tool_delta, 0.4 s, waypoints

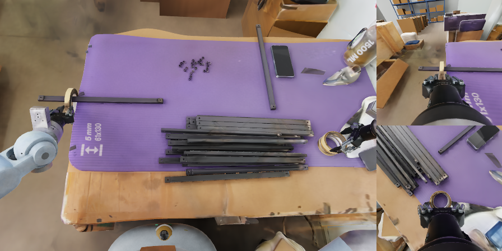R 638 806 300, -12 99 9, 62 0 79, 87. L -378 819 412, -11 64 76, 99 8 7, 27. Camera 863, 8 91 40, 100 -9 0

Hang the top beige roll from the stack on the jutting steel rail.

R512500477500500500497 L501500472500500500499
